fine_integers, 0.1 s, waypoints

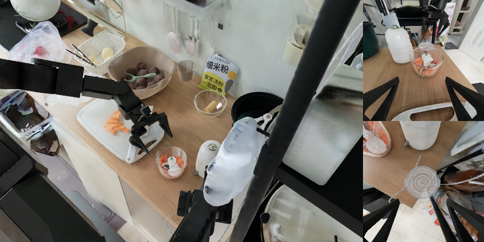R 334 -430 77, 28 16 -95, 53 -85 2, 99. L 418 -157 61, -12 -94 -30, -99 13 0, 99. Camera 13 -628 940, 47 42 -78, 67 -74 0
33417,-42957,7657,-29094,-8425,-4872,9896,41811,-15680,6111,13174,-15087,9672,9865

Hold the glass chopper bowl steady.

32962,-43377,3108,-29032,-8273,-4741,9968,39770,-17364,5980,13941,-14074,10573,9995
